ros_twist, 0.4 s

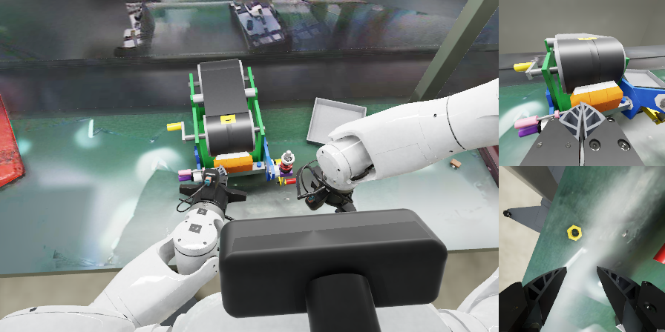R 350 -174 74, 1 -5 -100, 88 48 -1, 52. L 431 95 135, 89 -15 -42, -17 -98 -1, 0. Camera 11 48 872, 50 -3 -87, -5 -100 0

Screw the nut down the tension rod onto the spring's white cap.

right_twist: {linear: {x: -0.047, y: 0.047, z: -0.024}, angular: {x: 0.07, y: 0.01, z: 0.22}}
right_gripper: {position: 0.052}
left_twist: {linear: {x: 0.000, y: 0.000, z: 0.000}, angular: {x: 0.00, y: 0.00, z: 0.00}}
left_gripper: {position: 0.000}
